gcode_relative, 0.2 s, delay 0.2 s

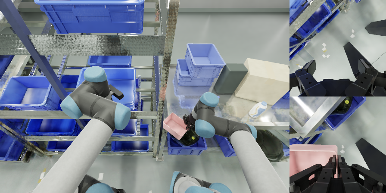R 356 -201 171, 5 9 -99, -69 -71 -10, 3. L 332 244 318, -1 0 -100, -66 -75 1, 85. Camera -74 65 946, 66 0 -75, 0 -100 0

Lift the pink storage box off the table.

T1 G91 G1 X0.2 Y0.0 Z-0.6 A-0.2 B0.0 C-0.2 S0.0
